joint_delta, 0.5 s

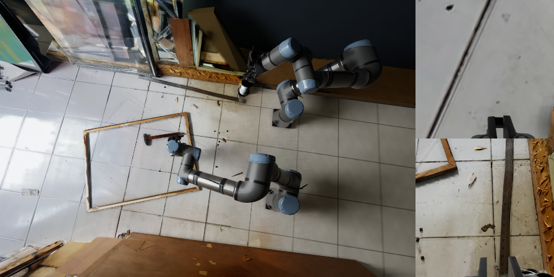R joints -73 -54 -112 -79 82 16, 372 -370 420, 45 -1 -89, -2 -100 0, 22. L joints -97 -132 -73 -65 90 56, 716 78 64, 0 0 -100, -90 -44 0, 11. Camera 505 205 1368, 3 -20 -98, -99 -14 0

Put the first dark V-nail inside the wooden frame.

L586319781399500641489
